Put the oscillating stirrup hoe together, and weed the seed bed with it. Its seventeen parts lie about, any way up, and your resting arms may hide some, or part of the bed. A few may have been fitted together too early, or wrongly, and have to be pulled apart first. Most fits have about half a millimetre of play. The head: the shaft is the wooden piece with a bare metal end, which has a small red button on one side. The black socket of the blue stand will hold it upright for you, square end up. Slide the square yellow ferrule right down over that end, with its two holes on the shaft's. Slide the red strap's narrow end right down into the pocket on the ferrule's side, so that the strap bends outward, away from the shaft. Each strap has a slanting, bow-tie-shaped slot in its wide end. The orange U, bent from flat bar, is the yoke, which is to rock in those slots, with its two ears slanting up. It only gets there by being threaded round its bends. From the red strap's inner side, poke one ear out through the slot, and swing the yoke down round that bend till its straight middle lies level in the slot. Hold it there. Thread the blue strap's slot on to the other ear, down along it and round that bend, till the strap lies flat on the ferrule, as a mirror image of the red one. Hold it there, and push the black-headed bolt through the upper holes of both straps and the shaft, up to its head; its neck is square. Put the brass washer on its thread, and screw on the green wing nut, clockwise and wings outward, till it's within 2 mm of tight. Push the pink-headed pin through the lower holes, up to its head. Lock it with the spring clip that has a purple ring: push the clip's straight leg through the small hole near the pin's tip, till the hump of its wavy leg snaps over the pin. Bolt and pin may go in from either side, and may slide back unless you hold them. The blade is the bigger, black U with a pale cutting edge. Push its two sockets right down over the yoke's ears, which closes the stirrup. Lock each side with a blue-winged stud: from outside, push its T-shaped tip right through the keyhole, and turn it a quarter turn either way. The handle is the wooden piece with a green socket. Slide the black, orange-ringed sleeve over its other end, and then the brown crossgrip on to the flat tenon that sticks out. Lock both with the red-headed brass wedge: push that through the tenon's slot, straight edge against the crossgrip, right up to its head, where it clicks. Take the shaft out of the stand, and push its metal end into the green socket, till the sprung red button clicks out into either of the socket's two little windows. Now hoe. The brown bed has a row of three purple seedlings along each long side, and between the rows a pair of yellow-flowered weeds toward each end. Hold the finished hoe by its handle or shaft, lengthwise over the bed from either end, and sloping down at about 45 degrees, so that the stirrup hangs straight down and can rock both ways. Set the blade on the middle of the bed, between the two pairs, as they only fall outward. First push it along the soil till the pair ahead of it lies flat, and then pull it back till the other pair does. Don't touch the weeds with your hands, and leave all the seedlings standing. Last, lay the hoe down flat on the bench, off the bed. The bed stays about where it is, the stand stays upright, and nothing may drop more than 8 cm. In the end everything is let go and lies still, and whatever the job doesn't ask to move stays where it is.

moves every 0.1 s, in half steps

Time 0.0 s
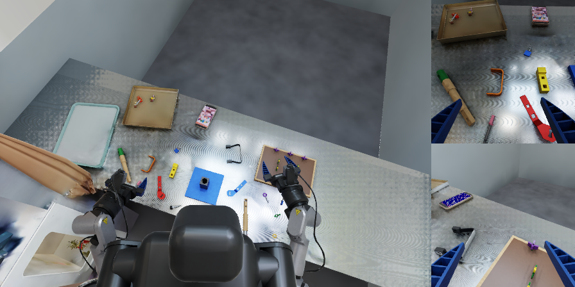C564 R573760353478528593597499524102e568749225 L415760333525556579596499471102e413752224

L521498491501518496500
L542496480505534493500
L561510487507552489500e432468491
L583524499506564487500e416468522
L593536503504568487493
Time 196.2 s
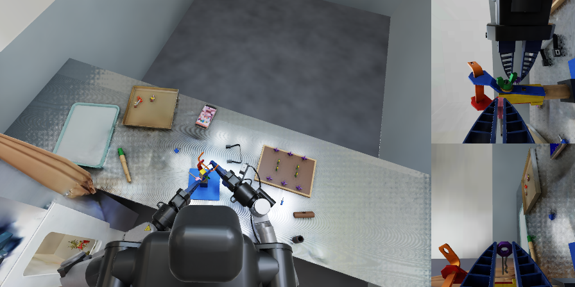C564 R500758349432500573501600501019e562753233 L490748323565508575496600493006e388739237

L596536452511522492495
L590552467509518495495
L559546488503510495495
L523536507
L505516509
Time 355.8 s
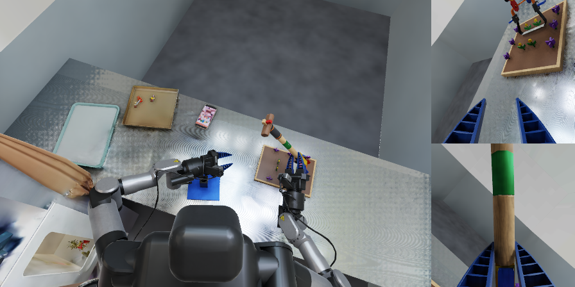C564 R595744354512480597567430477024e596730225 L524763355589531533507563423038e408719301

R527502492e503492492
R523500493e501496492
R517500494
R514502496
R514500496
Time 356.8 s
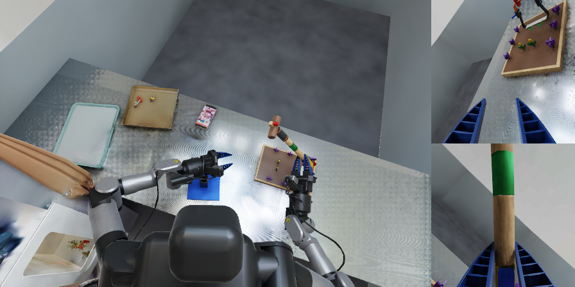C564 R601744352512480597567429477024e598727224 L524763355589531533507563423038e408719301

R506500499
R506500499
R504500499
hold
hold
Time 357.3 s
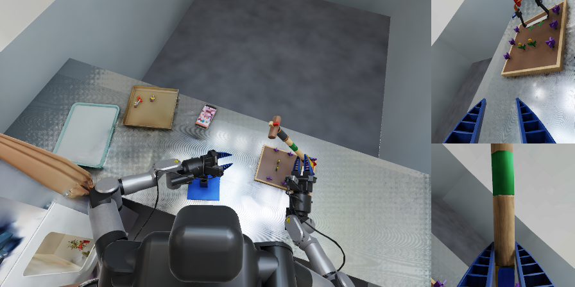C564 R601744352513480597567429477024e598727224 L524763355589531533507563423038e408719301

hold
hold
hold
hold
hold
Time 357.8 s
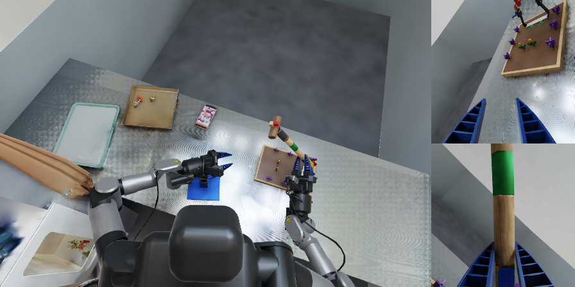C564 R602744352513480597567429476024e598727224 L524763355589531533507563423038e408719301

hold
hold
hold
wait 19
R479500507
R458500516
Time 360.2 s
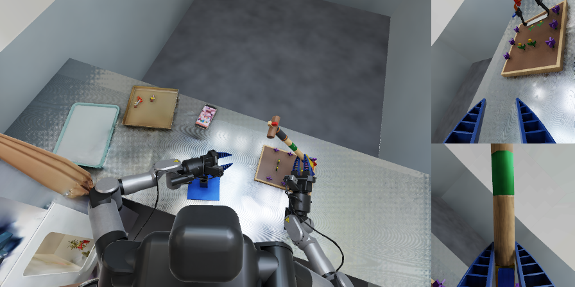C564 R600744353513480597565428476024e597728224 L524763355589531533507563423039e408719301

R443498522
R443498522
R442500520
R440504520
R440500520
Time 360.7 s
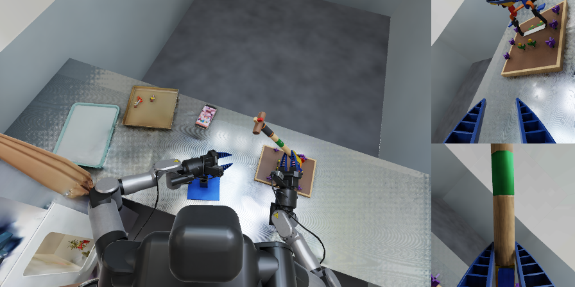C564 R586745358513480597565428476024e590736227 L524763355589531533507563423039e408719301

R440494520
R440492520e457538512
R438494521e453538513
R444496520
R444496520
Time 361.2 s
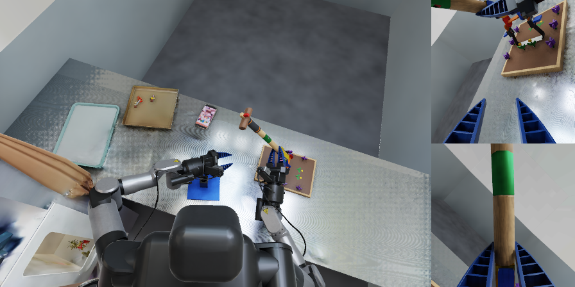C564 R573744362514480597565428476024e581744230 L524763355589531533507563423039e408719301

R450498517
R456498516
R460498514
R460498514
R473500508
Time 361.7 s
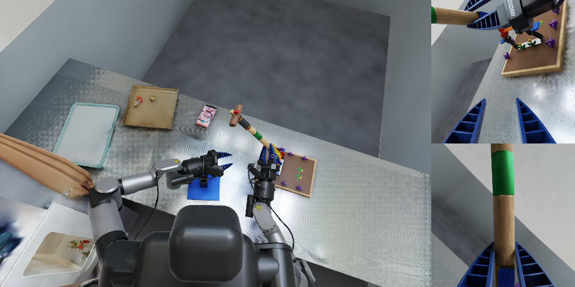C564 R564744366513480597566428476024e575748233 L524763355589531533507563423039e408719301

R475498508
R475498508
R473498508
R481500507
R483498506
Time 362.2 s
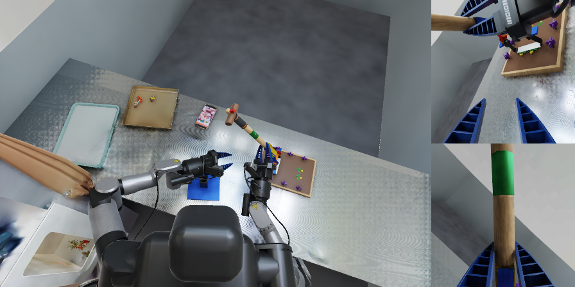C564 R561744367513480597566429476024e572750235 L524763355589531533507563423039e408719301

R481498507
R478498505
R478498505
R481498507
R486498504
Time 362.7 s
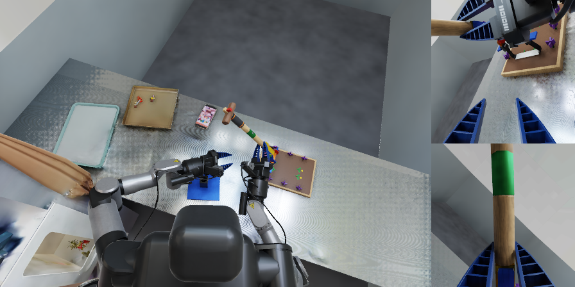C564 R558744368513480597566429476024e570751236 L524763355589531533507563423039e408719301

R490498501
R492498501
R492498501
R492498501
R492498501
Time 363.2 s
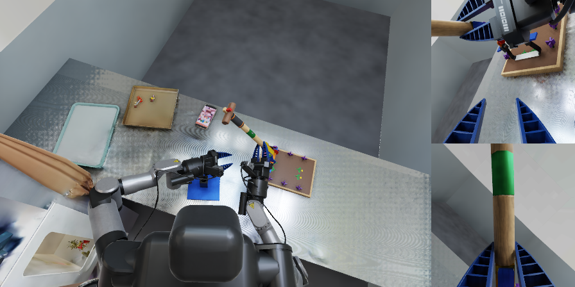C564 R557744368513480597566429476024e570751236 L524763355589531533507563423039e408719301

R492498501
R494498501
hold
hold
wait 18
R497476506 L495496497498498500508
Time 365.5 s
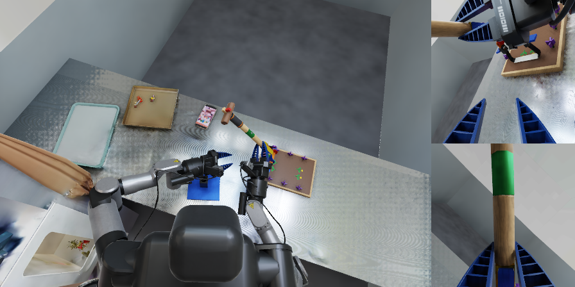C564 R556743368513480597566429477024e570751238 L524763355589531534507563423040e407718301

R492450513 L493494493494498501508
R473438538506490485490 L469480478484492498500
R456446561506480471490 L449468465473484498500
R453474565504476457490 L442466462471482498500
R452494561506472453490 L445466465471484498500
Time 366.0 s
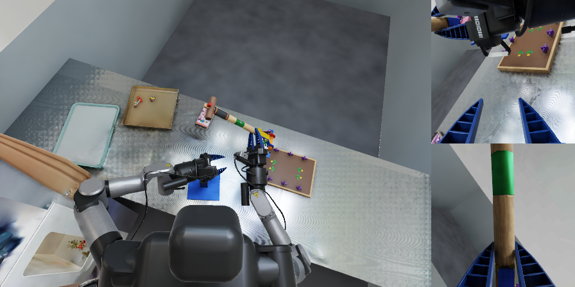C564 R546733380493476597551416483024e575748249 L514757348586537537517546413046e397711298

R451518553505472451490 L448472473473484498500
R452524547505472449490 L451474481475486497500
R451536537503472449490 L456478490473486498500
R452538531505472449490 L460482500476486499500
R448548517505470449490 L467490511478486499500
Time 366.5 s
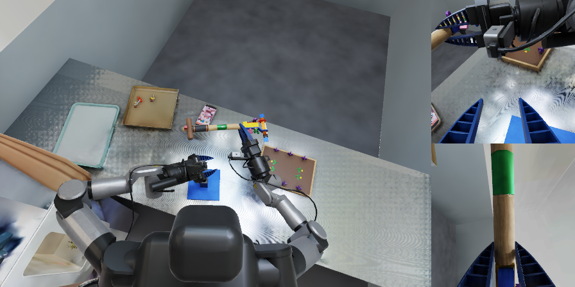C564 R531742389457484589513401488024e588735266 L503752344582544538531523408046e389700295

R446552505505470449490 L473498522476486499500
R447562483506476455490 L486510544480488499500
R449564467505480463490 L497518563484490500500
R456566448502484473490 L512532571488492502500
R465560438501490482490 L521534580494496501500
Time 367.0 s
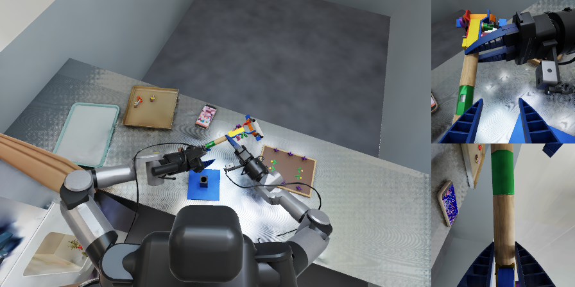C564 R518758381437500578481403484024e591728273 L502756358579549538539507408046e395693301

R476546445501496492490 L523534565
R481534454 L519528552
R495514477 L512516525
R501502494 L503506508
R505496503
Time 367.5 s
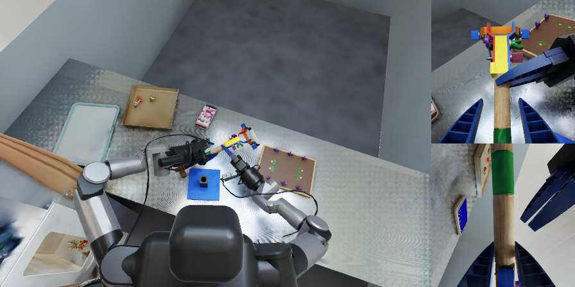C564 R514764373436502577478404484024e590732268 L505761367578550538540507408046e405692307

R505496503
R504496501
R504496501
R504496501
R504496501
R504496501
R506498503
R506500503
R504498501
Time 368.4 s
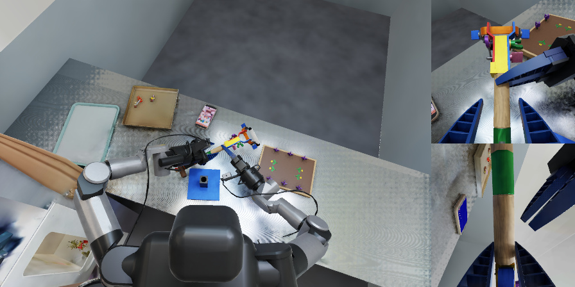C564 R514764373436501577478404484024e590732268 L505761367578550538540507408046e405692307

R504496501
R504496501
R504498501
R504498501
R505498503 L509510505500500500494
R505498503 L518518510500500500494
R504496501 L521518507
R504496501 L517512508
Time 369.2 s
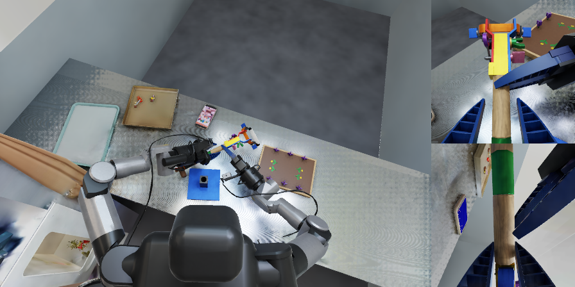C564 R514764373436501577479404484024e590732268 L509764368578550538540507409041e409694308

R504496501 L515508506
R506498501 L511508505
R504498501 L509506505
R505498503 L509504505
R506498503 L508504503
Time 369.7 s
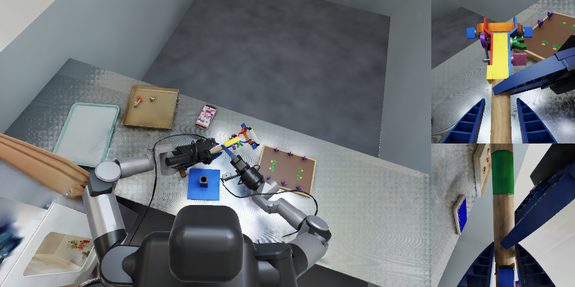C564 R514764373436501577479404484024e590732268 L511766370578550538540507409041e412696309

R506498501 L508502503
R504496501 L509504505
R504496501 L505502503
R504496501
R504498501
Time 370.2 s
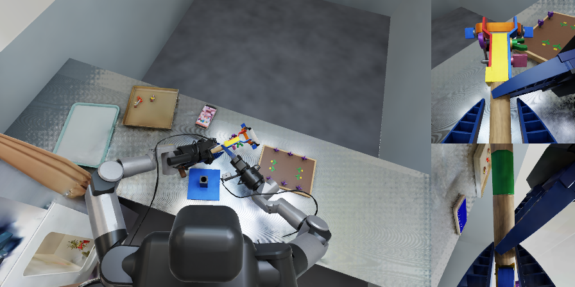C564 R514764373436501577479404484024e590732268 L512767370578550538540507408041e413697310

R505498503
R506498503
R506498501
R504496501
R504496501
R504498501
R506498503
R506498503
R504498501
R504496501
R504496501
R504498501
R506498503
R506498503 L500500500500500500460
R506498501 L500500500500500500460
R504498501 L500500500500500500475
R504498501 L500500500500500500478
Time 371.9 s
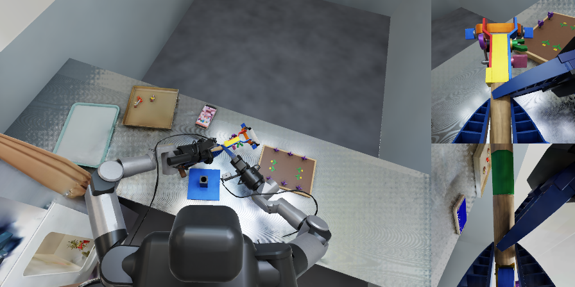C564 R514764373436501577479404484024e590732268 L512767370578550538540507408024e413696310

R506498501 L500500500500500500477
R506498503 L500500500500500500477
R504498501
R504498501
R506498501
R506498503
R504498501
R504498501
R506498503
R506498503
R504498501
R504498501
R506498501
R506498503
R504498501
R504498501500500500514
R504498501500500500513
R504498501500500500510
R506502501 L502496500
R506504501 L502496500
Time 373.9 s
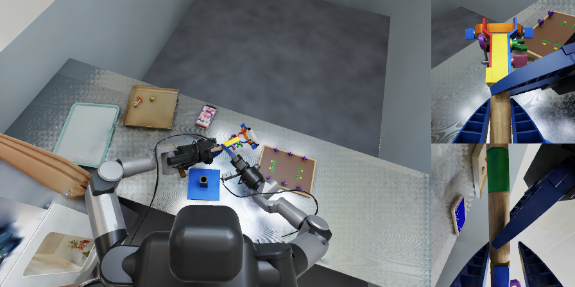C564 R514763373436501577479404483035e591731268 L512767370578550538540507408024e413696310

R506504499
R509504495
R513506492
R523506479
R534506467
R548506451
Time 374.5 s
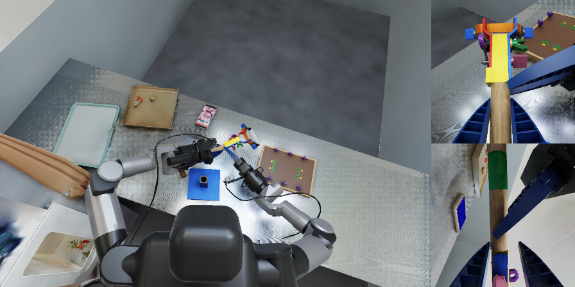C564 R518762368435500576479404483036e595729264 L512767370578550538540507408024e413696310

R556508440
R559512433
R559512433
R551510444
R542510456
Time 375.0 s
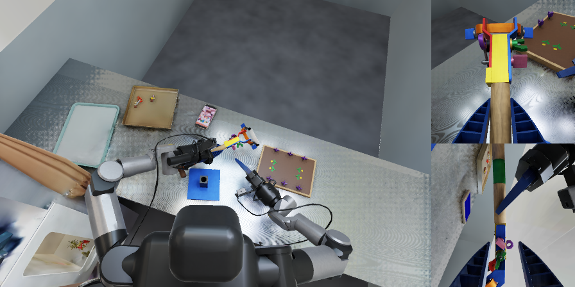C564 R530762353436500577479404482036e603722254 L512767370578550538540507408024e413696310

R525508476
R513510490
R506508497
R506508497
R506506499
R506506499
R506508499
R506508499
R506506499
R506506499
R506508497
R506508497
R506506499
R506508499 Le502498502
R506508499 Le511486505
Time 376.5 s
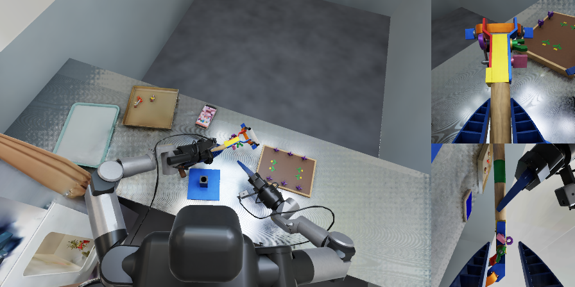C564 R532762352436500577479404483036e604721252 L512767370578550538539508408024e413696310

R506506499 Le515478506
R506506497
R506508497
R506508499
R506508499
R506508499
R506506499
R506506499
R504506499
R504506499
R504506499
R504506499
R504506499
R504504497
R504504497
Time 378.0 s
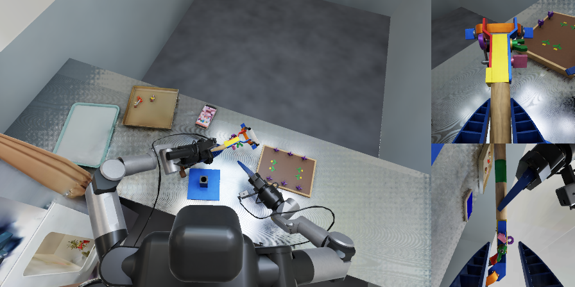C564 R532763352436501577479404483036e604721252 L512767370578550538540507408024e416693311

R502504500
R502504500
R502504500
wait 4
L487512520493504507490e557448514
L472522542486508512490e569458517
L458526558487516522490e562488514
L447534566481516525490e558530508
L452560549485512524490e549554505
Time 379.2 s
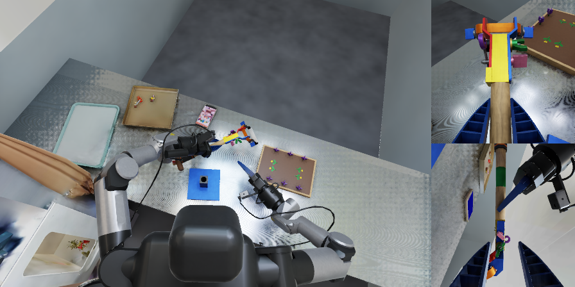C564 R533763352436501577479404483036e604721252 L510768377579555528533501406024e424691313

L456586532487506522490e538570501
L466578517492500515490e522564497
L489544506
L488518502
L473522494
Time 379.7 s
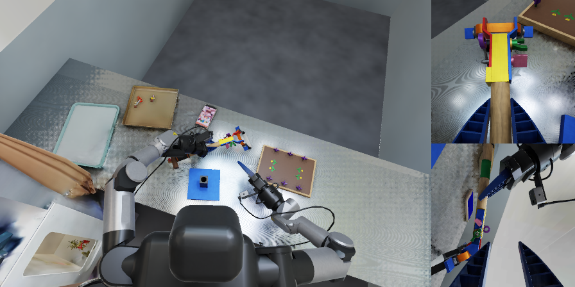C564 R533763351436501577479404483036e604721252 L504781379575562524531500405024e428702312

L465526493
L467526495
L479520497e477524491
L484518498e481524491
L486514502
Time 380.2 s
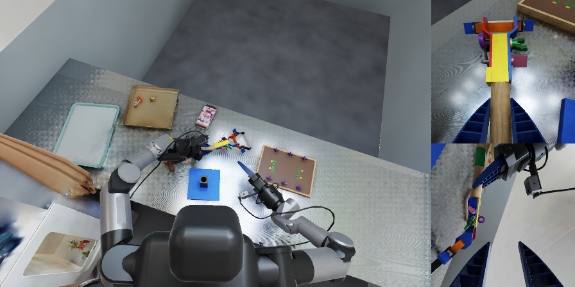C564 R533763351436501577479404483036e604721252 L499786377575562524531500405024e423706311

L480518501
L484512502
L488510502
L490510501
L490512501
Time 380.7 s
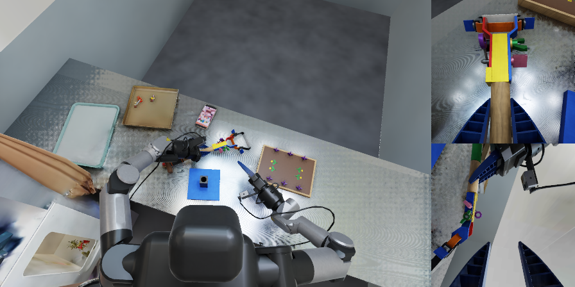C564 R533763351436501577479404483036e604721252 L497788377575562524531500405024e422708310

L490512501
L490512501e493518493
L492512501e493518493
L494508503
L495504505
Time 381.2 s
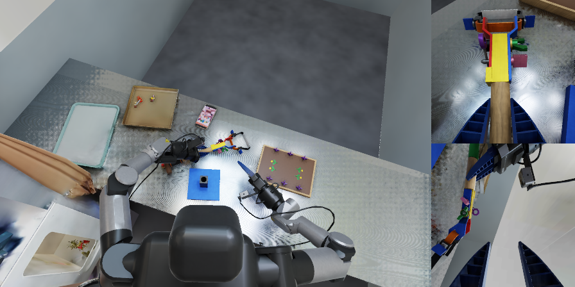C564 R533763351436501577479404483036e604721252 L495790377574562524531500405024e421710309

L498502502
L496502503
L496502503
L496502503
L496502503
L496502503
L496502503
L496502503
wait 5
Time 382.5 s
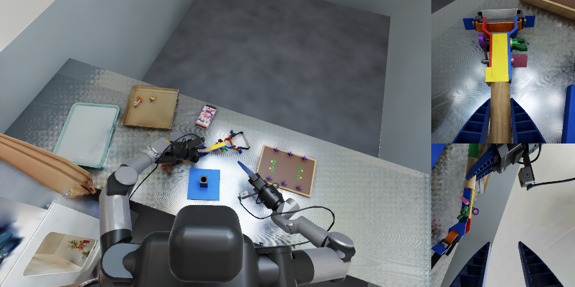C564 R533763351436501577479404483036e604721252 L495791377574562525532500405024e421711309

L500500500500500500520
L500500500500500500520
L500500500500500500516
hold
hold
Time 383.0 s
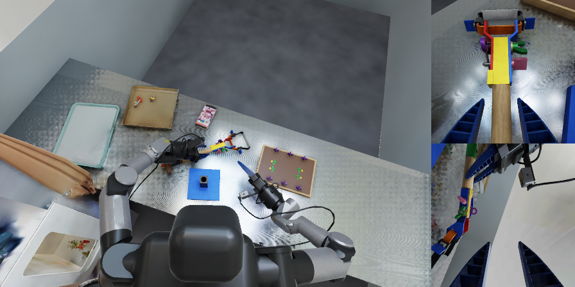C564 R533763351436501577479404483036e604721252 L495790377574562525532500405042e420710309

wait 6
L490492497
L481484493
L454462488
L436446479
L427442482
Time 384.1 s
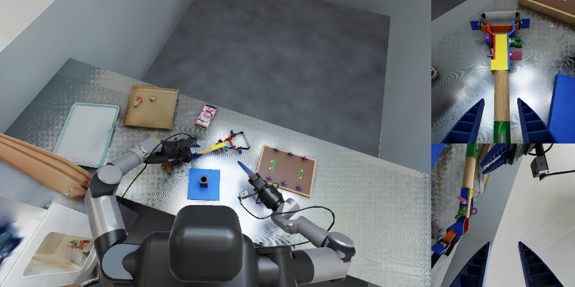C564 R533763351436501577479404483036e604721252 L485782374574562525532500405042e409702307

L434444479
L464468487
L489490495
L503502495
hold
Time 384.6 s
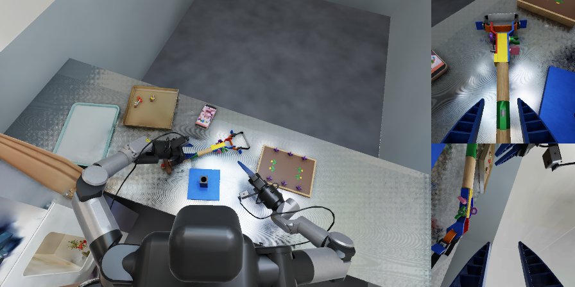C564 R533763351436501577479404483036e604721252 L478776372574562525532500405042e400696304

hold
L473494492513502504500
L447488483523504509500
L420492479541506519500
L414500474554508527500
L413508472555504531500
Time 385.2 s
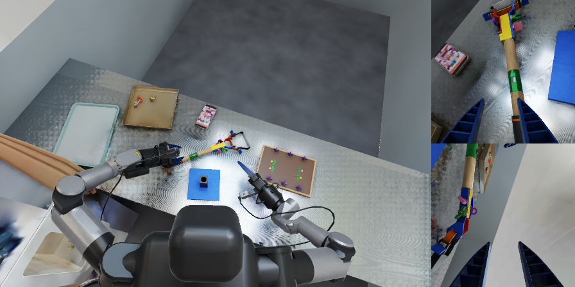C564 R533763351436501577479404483036e604721252 L461775368565562544523538411042e386693293

L419510473555504533500
L426512476553502535500
L426516478552498537500
L430518479548494542500
L430520479545492544500
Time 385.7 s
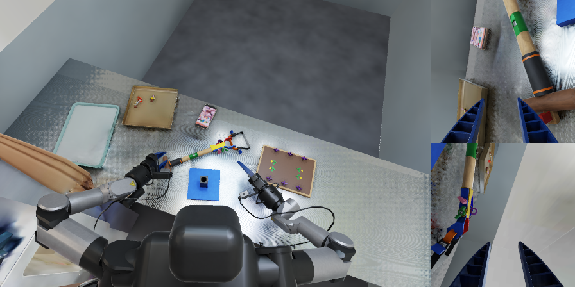C564 R533763351436501577479404483036e604721252 L442778364543552574500582442042e376697280

L435520481541490547500
L435524485539486549500
L444526490535484550500
L442528492533482552500
L456524506524484541500e523564505
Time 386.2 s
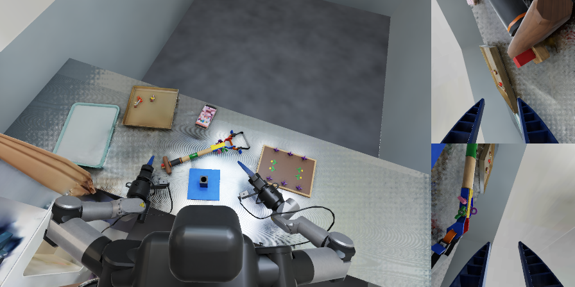C564 R533763351436501577479404483036e604721252 L425782363510535593464589471042e379708281

L470526516514486528500
L484512514508492513500
L496506503
hold
hold
